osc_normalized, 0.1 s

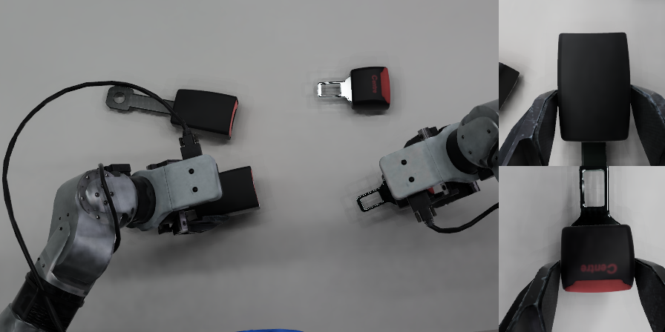R 242 -200 35, -9 33 -94, 96 27 0, 51. L 247 34 38, 8 -71 -70, -99 -11 0, 49. Camera 88 10 964, 20 -2 -98, -10 -100 0

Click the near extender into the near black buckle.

[0.002, 0.019, -0.006, 0.002, 0.000, -0.036, 0.17, -0.001, -0.025, -0.003, 0.000, 0.003, -0.018, 0.18]
